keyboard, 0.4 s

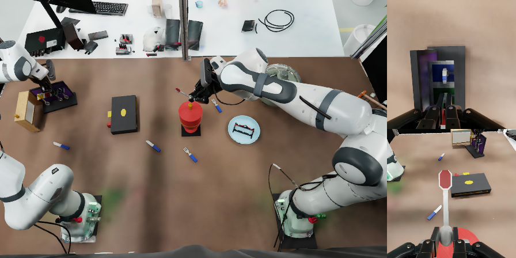R -7 847 566, -70 71 -1, -2 1 100, 22. L -819 1076 764, 0 100 0, 34 0 -94, 6. Camera 1208, 0 90 44, 100 0 0

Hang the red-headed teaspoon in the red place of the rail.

R> d1 f1 x22 L> x4
